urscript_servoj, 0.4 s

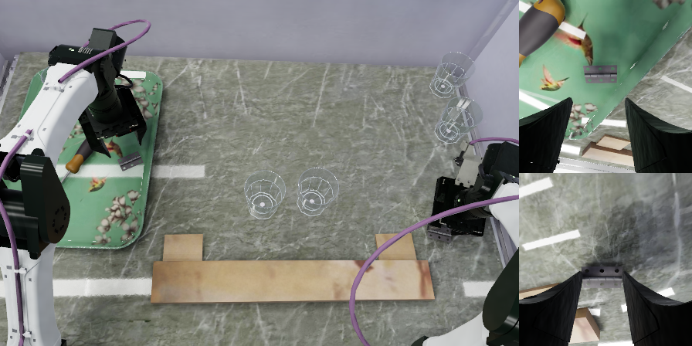R joints -25 99 58 -32 -4 -10, 297 -435 22, 29 -6 -96, -24 -97 -1, 48. L joints -8 133 120 -69 -5 -34, 451 245 71, 14 7 -99, 45 -89 0, 62. Camera -5 3 856, 45 -5 -89, -1 -100 6
servoj([-0.4391, 1.7277, 1.0170, -0.5669, -0.0689, -0.1738]) # right
rq_move(112) # right
servoj([-0.1390, 2.3185, 2.0955, -1.2117, -0.0847, -0.5886]) # left
rq_move(71) # left

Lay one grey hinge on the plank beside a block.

servoj([-0.4384, 1.6803, 1.0599, -0.5894, -0.0675, -0.1733]) # right
rq_move(131) # right
rq_move(69) # left
